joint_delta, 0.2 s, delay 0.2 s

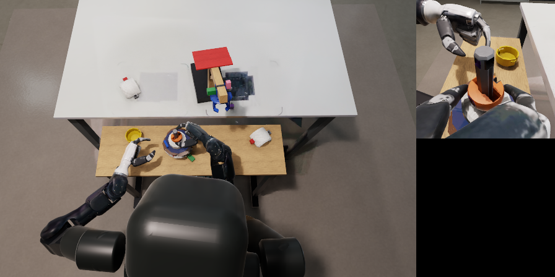R joints -25 16 3 9 -49 14 44, 433 106 43, -14 86 -49, 99 16 1, 46, tips -1 82 170, 6 146 175, -6 102 117, -26 105 118, -44 107 116. L joints -6 47 -42 -14 -16 11 33, 394 206 27, 51 -79 -33, 86 48 19, 42, tips -6 74 182, -5 138 187, 9 98 122, 27 101 123, 45 104 119. Camera 12 -37 1085, 37 1 -93, 4 -100 0

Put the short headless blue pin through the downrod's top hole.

R500500500500500500500492t500500500r500500500l500500500 L497499486504494493510507
